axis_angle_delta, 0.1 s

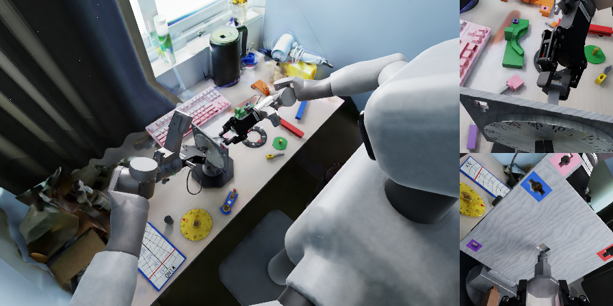R 432 -56 137, 14 97 -20, 71 5 70, 31. L 435 33 158, 12 -81 -57, -97 -22 11, 0. Camera 91 256 798, 37 -36 -85, -69 -72 0

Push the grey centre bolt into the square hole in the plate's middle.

right position: 0.1 0.3 -0.1; rotation: 0.66 0.52 0.55 0.1; gripper: 0.0
left position: 0.0 0.0 0.0
